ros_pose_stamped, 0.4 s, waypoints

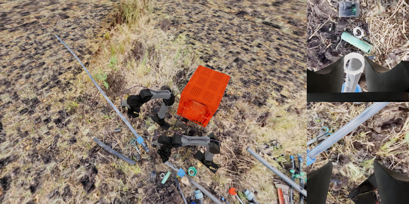R 230 -389 304, 44 -38 -81, -64 -77 1, 68. L 287 21 153, 59 -6 -81, -77 -36 -53, 31. Camera 557 176 1324, -42 -42 -81, -71 70 0
right_pose: {position: {x: 0.2304, y: -0.3894, z: 0.3044}, orientation: {x: 0.897, y: -0.320, z: 0.284, w: 0.109}}
right_gripper: {position: 0.0680}
left_pose: {position: {x: 0.2872, y: 0.0214, z: 0.1526}, orientation: {x: -0.780, y: 0.544, z: -0.270, w: 0.151}}
left_gripper: {position: 0.0306}

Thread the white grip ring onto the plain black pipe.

right_pose: {position: {x: 0.2303, y: -0.3896, z: 0.3044}, orientation: {x: 0.897, y: -0.320, z: 0.284, w: 0.109}}
right_gripper: {position: 0.0684}
left_pose: {position: {x: 0.2854, y: 0.0197, z: 0.1518}, orientation: {x: -0.775, y: 0.554, z: -0.269, w: 0.143}}
left_gripper: {position: 0.0000}
